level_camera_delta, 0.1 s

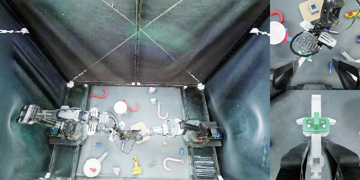R -166 1168 240, -58 73 36, 58 6 81, 18. L -192 940 217, 39 92 0, -1 1 -100, 61. Camera 1240, 1 90 44, 100 -1 0

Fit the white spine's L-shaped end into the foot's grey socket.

R546458489483509498482 L500500500500500500500
